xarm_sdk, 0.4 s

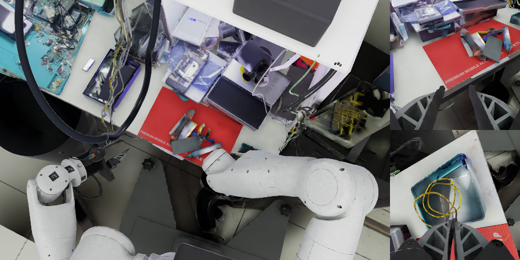R 355 -32 59, 31 -17 -94, -81 47 -35, 0. L 292 329 84, 70 -44 -56, -59 -80 -11, 36. Camera 129 41 1261, 23 8 -97, 31 -95 0
right.set_servo_cartesian([355.3, -31.7, 59.0, -159.4, 0.3, -120.0])
right.set_gripper_position(3)
left.set_servo_cartesian([292.5, 328.6, 84.4, -168.8, -55.2, -45.6])
left.set_gripper_position(370)

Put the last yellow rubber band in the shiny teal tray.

right.set_servo_cartesian([353.1, -40.4, 43.4, -159.9, -0.1, -119.9])
right.set_gripper_position(196)
left.set_gripper_position(363)
